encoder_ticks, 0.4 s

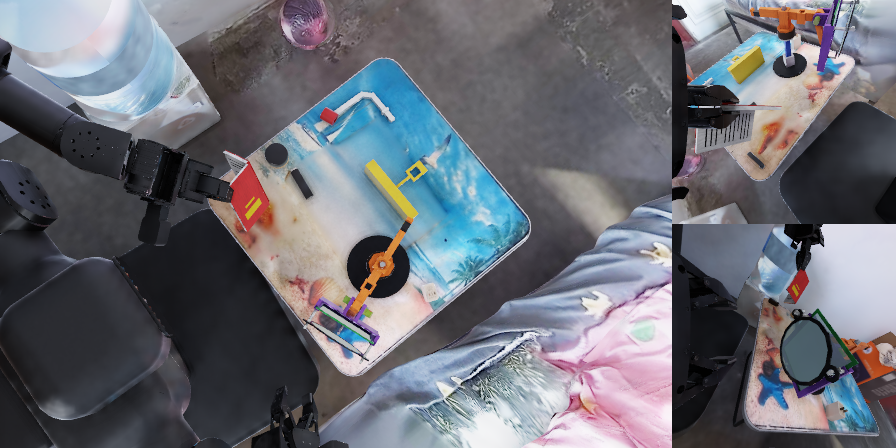R joints -36 -85 136 -115 -75 -46 14, 127 -247 149, 50 71 -49, 37 -69 -62, 59. L joints -11 82 -58 -148 -44 16 -45, 272 154 225, 34 -39 -86, -48 72 -51, 8. Camera 313 -153 1497, 7 9 -99, 78 -62 0
1641,1079,3591,745,1196,1523,2209,59,1922,2980,1388,364,1547,2225,1530,8

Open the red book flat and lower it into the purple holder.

1641,1079,3591,745,1196,1523,2209,60,1922,3022,1413,358,1700,2224,1652,0
